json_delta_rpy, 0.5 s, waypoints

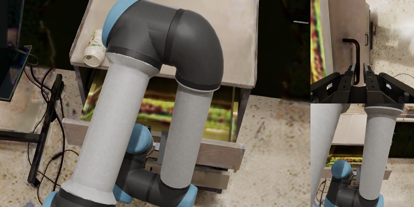R 422 55 621, 43 -2 -90, -90 5 -43, 14. Camera -247 -56 1764, 59 7 -80, 12 -99 0

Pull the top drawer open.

{"arm": {"position": {"x": -34.1, "y": 1.8, "z": 0.5}, "rotation": {"roll": 0.3, "pitch": 5.4, "yaw": 0.0}}}
